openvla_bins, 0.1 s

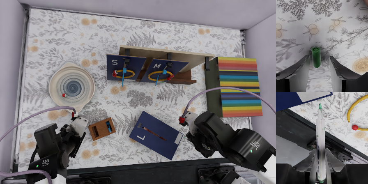R 235 213 588, -20 25 95, 73 -61 32, 11. L -273 208 622, -8 -8 99, 90 42 11, 30. Camera 702, 19 -12 -97

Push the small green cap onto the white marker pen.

128 128 128 128 128 128 0 128 128 128 128 128 128 83
